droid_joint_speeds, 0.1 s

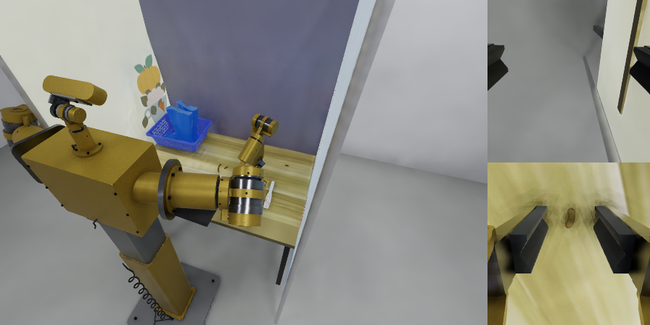R joints -54 91 116 -94 -21 124 92, 480 -339 17, 1 0 -100, -94 34 -1, 40. L joints 21 45 -57 -112 -91 135 -75, 344 487 164, -2 0 -100, 0 -100 0, 91. Camera -390 -581 995, 68 24 -69, 33 -94 0

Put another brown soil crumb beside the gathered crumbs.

[0.10, 0.09, 0.09, 0.15, -0.26, -0.06, -0.07, 0.97, 0.00, 0.00, 0.00, 0.00, 0.00, 0.00, 0.00, 0.00]
